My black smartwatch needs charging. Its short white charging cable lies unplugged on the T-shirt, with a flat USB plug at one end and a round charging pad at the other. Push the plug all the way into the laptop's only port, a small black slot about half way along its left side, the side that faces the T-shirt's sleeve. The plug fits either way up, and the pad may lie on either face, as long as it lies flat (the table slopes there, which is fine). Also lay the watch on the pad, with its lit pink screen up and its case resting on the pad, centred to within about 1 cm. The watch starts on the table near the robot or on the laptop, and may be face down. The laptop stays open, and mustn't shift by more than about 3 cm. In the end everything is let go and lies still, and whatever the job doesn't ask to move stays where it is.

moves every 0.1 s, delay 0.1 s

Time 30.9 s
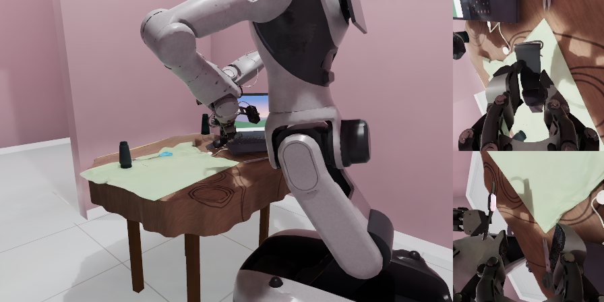C517 R489570590476567430496572570054e569485647 L504577550511565575524572435020e465491446

R501500490483507496500 L490493505515509502490
R501499488483507497500 L490493505515508503490
R502500488483507496500 L490493505515508503490
R502501487483506496500 L491494504515509502490
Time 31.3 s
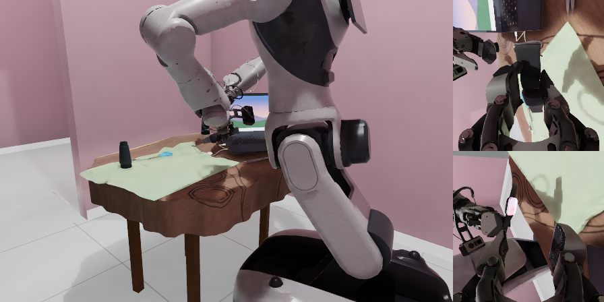C517 R489569586471549418505587550054e570490645 L501573553520546586515586451020e466490444

R501501487483506496500 L491495504515509502490
R501501487482506496500 L492495506515509503490e504510504
R501501487482507496500 L492494507515509503490e504512506
R501502487483507496500 L491493507515508502490
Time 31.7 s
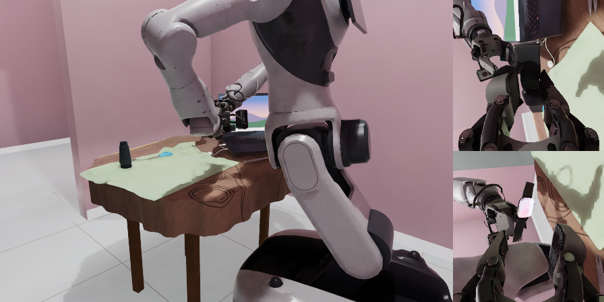C517 R489568581464528411513596525054e569497642 L498570556531526591507595470020e466493446

R501502488484506497500 L492495506514507502490
R501502489486505497500 L493496505512506502490
R501502491489504497500 L495497504509506502490
R501501494494502499500 L497499503505503501490
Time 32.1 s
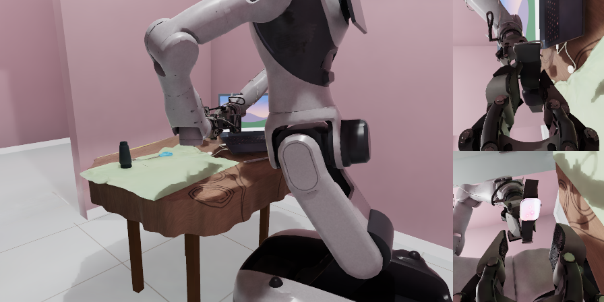C517 R489568577458512410518598505054e570503639 L495567557540511591503599487020e467497450

R500501495494502499500e503511493 L497498504505503501490
R500499494492502498500 L497496504507504501490e507512503
R501501492490503498500 L495496505508504501490e509515504
R500501492491503498500 L495496504508503501490
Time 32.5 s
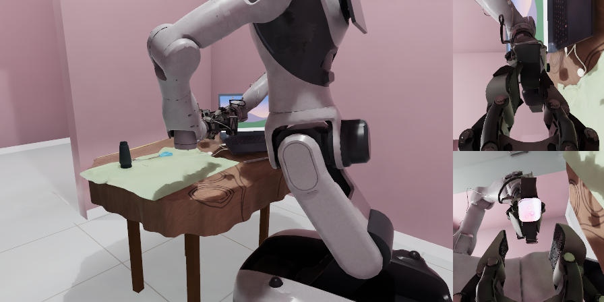C517 R488567576455503411519598494054e570507636 L494566558545503589501600496020e468500453

R501502494495502498500 L497498503505502500490
R501501497 L498500502
hold
hold
